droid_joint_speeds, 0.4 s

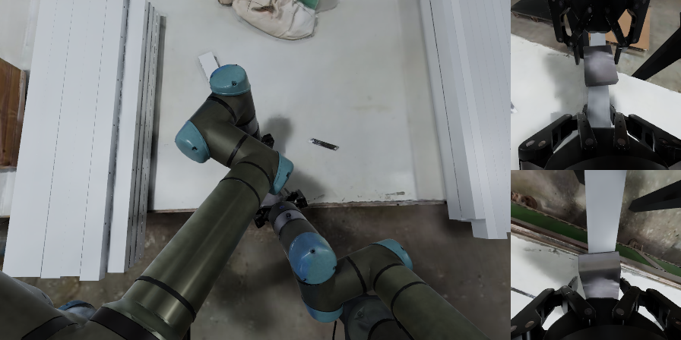R joints 109 -81 144 -179 -89 -2, 372 -24 32, 39 16 -91, -37 93 0, 87. L joints 56 -60 99 -115 -111 -53, 476 22 20, -39 -16 -91, -37 93 0, 47. Camera 354 37 758, 14 -2 -99, -3 -100 2

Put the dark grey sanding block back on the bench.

[0.00, -0.01, 0.00, 0.01, 0.00, 0.00, 0.50, 0.00, 0.00, 0.00, 0.00, 0.00, 0.00, 0.92]
